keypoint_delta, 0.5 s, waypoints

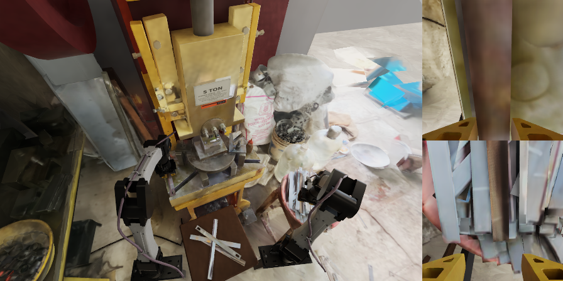R 503 952 346, 4 100 5, 94 -2 -35, 38. L -242 785 431, 0 100 1, 95 0 30, 21. Camera 1603, -2 77 64, 100 3 0

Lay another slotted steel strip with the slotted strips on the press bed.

R500500500500500500500500500 L495517506516501499485500489
